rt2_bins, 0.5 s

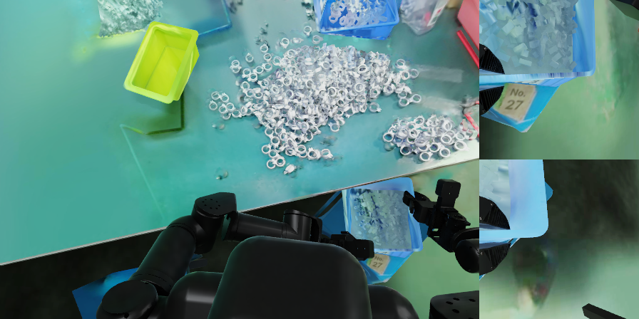R 327 -417 -177, 56 12 -82, 1 -99 -14, 15. L 140 -257 -174, -2 -70 -71, -100 2 0, 14. Camera 129 3 909, 28 15 -95, 5 -99 -14

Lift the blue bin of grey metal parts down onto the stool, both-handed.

0 128 128 129 129 127 129 131 127 128 128 128 128 127 130
